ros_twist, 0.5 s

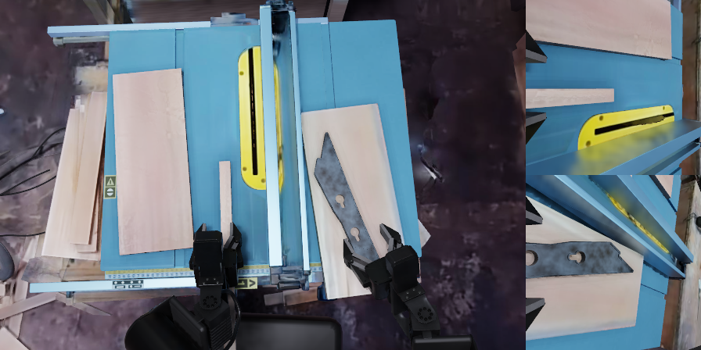R 337 -200 77, 75 33 -57, 41 -91 0, 71. L 339 89 63, 76 6 -65, 8 -100 0, 48. Camera 247 -4 1010, 22 1 -98, 4 -100 0

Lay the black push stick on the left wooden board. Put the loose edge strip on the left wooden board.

right_twist: {linear: {x: 0.000, y: 0.000, z: 0.001}, angular: {x: 0.01, y: 0.00, z: 0.00}}
right_gripper: {position: 0.070}
left_twist: {linear: {x: -0.005, y: -0.010, z: -0.003}, angular: {x: 0.00, y: 0.01, z: 0.02}}
left_gripper: {position: 0.048}
